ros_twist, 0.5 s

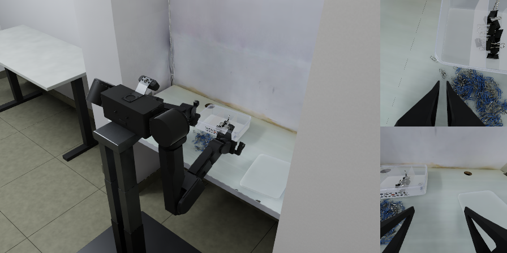R 443 -231 120, 93 0 -36, 0 -100 1, 99. L 491 84 63, 47 12 -87, 23 -97 -1, 14. Camera -818 -1002 1214, 63 53 -56, 65 -76 0

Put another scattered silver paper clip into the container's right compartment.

right_twist: {linear: {x: 0.000, y: 0.000, z: 0.000}, angular: {x: 0.00, y: 0.00, z: 0.00}}
right_gripper: {position: 0.099}
left_twist: {linear: {x: 0.015, y: 0.007, z: -0.044}, angular: {x: -0.02, y: -0.01, z: 0.48}}
left_gripper: {position: 0.015}
